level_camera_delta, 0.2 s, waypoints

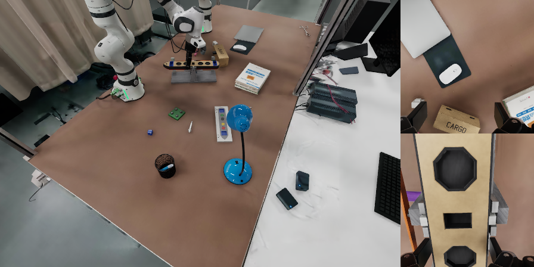R -98 741 1125, -24 97 -2, 5 0 -100, 78. L 411 446 1476, 0 100 0, 54 0 -84, 88. Camera 849, -1 81 59, 100 1 0

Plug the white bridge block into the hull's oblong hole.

R499499499500500501499 L500500500500500500501
